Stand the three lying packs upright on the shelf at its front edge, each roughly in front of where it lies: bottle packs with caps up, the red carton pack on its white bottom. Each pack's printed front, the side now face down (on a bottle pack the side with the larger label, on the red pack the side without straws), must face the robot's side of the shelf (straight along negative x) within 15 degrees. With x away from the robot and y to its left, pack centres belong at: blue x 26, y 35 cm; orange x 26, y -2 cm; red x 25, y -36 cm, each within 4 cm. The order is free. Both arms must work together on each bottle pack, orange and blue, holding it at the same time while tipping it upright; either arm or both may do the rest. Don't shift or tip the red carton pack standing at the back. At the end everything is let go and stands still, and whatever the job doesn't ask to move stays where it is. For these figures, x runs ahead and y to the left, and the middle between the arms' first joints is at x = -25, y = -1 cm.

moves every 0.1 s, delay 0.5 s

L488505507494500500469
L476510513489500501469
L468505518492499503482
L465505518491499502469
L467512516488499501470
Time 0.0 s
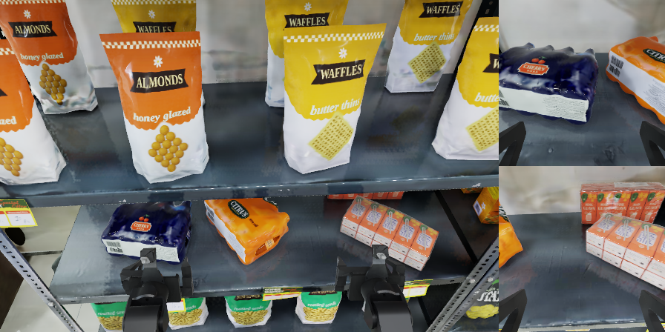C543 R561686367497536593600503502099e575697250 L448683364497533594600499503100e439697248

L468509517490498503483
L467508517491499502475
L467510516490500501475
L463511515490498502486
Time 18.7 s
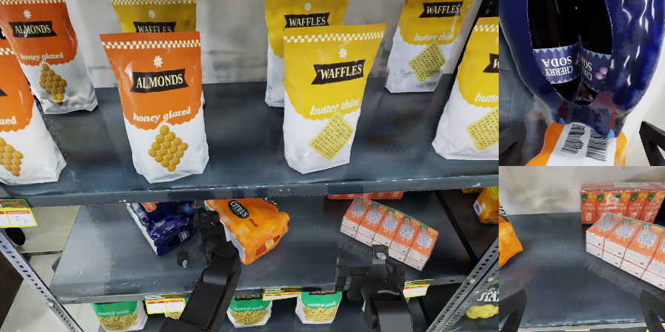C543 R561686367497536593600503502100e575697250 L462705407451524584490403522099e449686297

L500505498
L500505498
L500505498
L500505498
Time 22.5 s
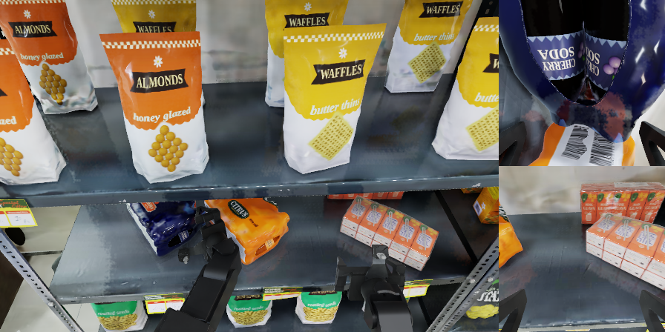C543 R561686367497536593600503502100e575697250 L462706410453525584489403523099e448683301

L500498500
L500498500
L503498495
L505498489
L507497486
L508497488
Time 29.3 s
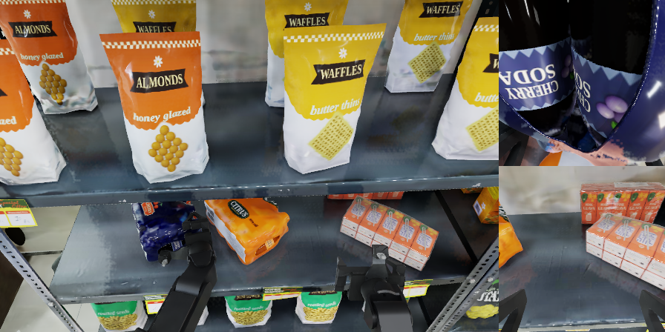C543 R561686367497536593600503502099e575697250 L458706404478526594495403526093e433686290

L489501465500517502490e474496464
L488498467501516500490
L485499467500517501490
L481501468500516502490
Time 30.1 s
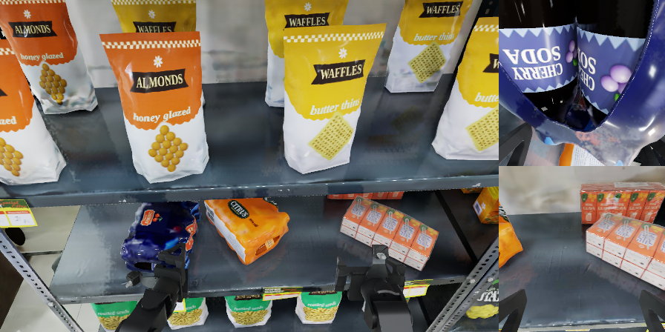C543 R561686367497536593600503502099e575697250 L453706379525525594505403524088e409684264

L469503477500515502490e481484485
L467503480500514502490e487488487
L467502483499513501490
L464502484499514502490
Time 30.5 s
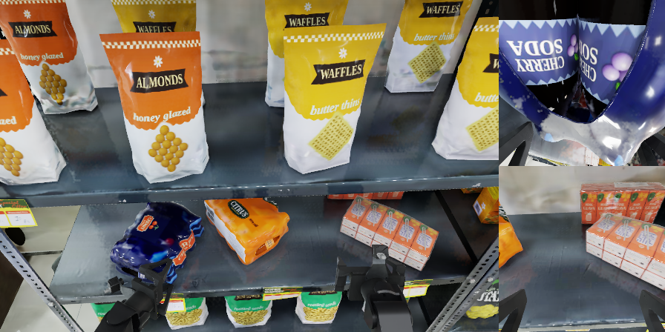C543 R561686367497536593600503502099e575697250 L446706368547524585510403522086e400678255

L463502488499512502490e491491500
L467502494499509502490e499499502
L473501499500506501490
L485504501499502500486
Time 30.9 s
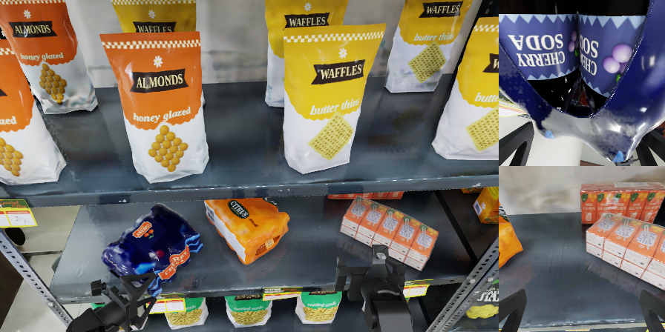C543 R561686367497536593600503502099e575697250 L437705359566524572515403519085e394673251

L486510499496501500500
L482512494496504500500e506506501
L481513495496503502500e507507501
L488510498497500499500
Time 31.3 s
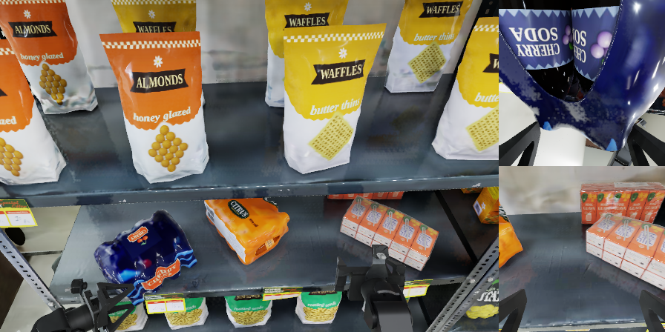C543 R561686367497536593600503502099e575697250 L427704353579523557519403514068e390669251

L497512495496503498500
L495512494496504499500
L494512494496503499500
L495512494496502500500e502502502
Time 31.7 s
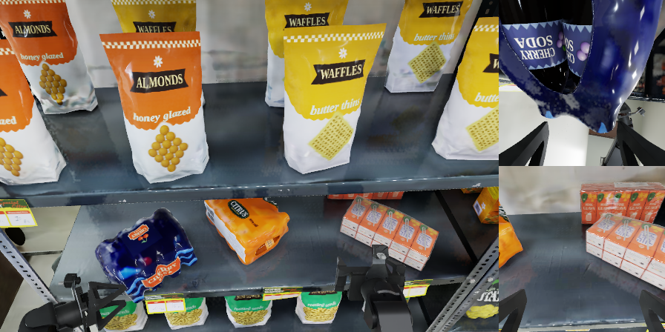C543 R561686367497536593600503502099e575697250 L421702353582524553521403511059e390669253

L497512494496501500500e502503500
L499510497497500500500
L503510496496501499500
L503510496496501499500
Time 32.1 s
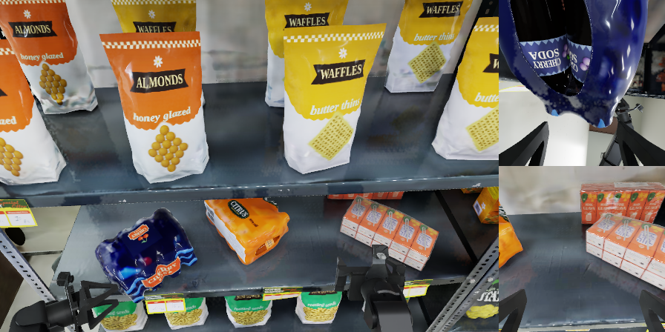C543 R561686367497536593600503502099e575697250 L418702353584523550521403510059e391670254

L503511495497500499500
L503509496
L503507496
L501504498
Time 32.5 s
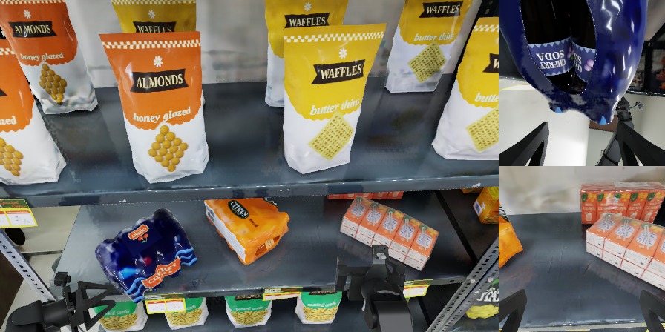C543 R561686367497536593600503502099e575697250 L417702353584523548521403510059e391670255

L500503498
hold
hold
hold
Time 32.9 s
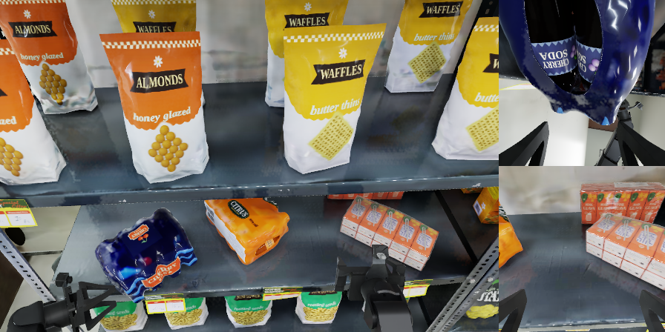C543 R561686367497536593600503502099e575697250 L417703352585523548520403511059e391670255

L501501499499500500540
L501501499499500500540
L501500499500501500526
L500499500500500500507
hold
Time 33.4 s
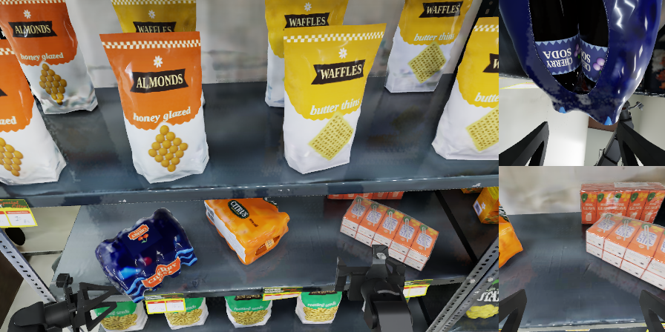C543 R561686367497536593600503502099e575697250 L417704352585523548520403511059e391670255

hold
hold
L495499497
L490499495
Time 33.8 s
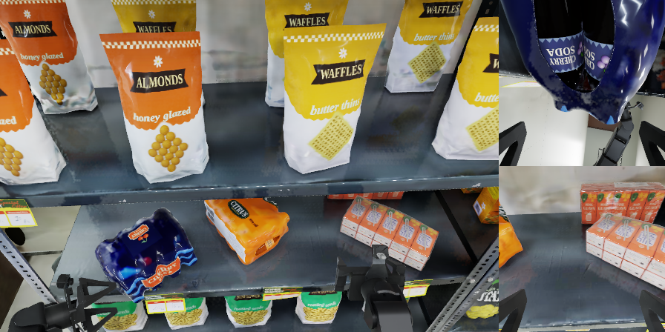C543 R561686367497536593600503502099e575697250 L417704352585524548520403512099e391670255

L486499494
L484496496
L483496497
L483497497
L484497497
L484496497
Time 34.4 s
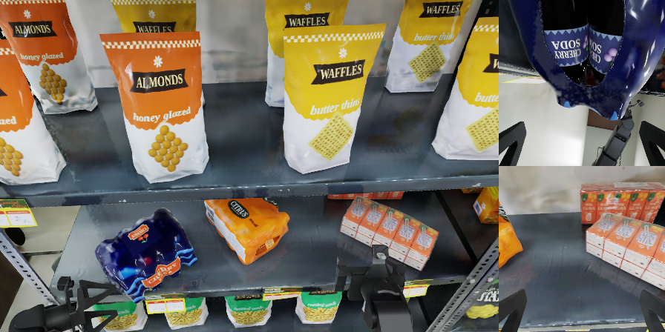C543 R561686367497536593600503502099e575697250 L417705350585523547520403513099e391670254

L483496497
L484496498
L487497499
L490497500
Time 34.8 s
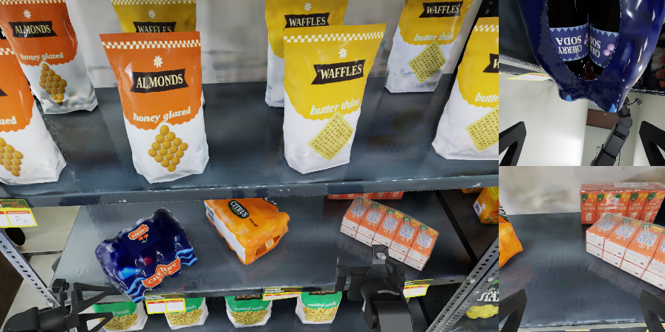C543 R561686367497536593600503502099e575697250 L415705349585523547519403513099e391670253

L490497500
L490496501
L490496501
L493497501
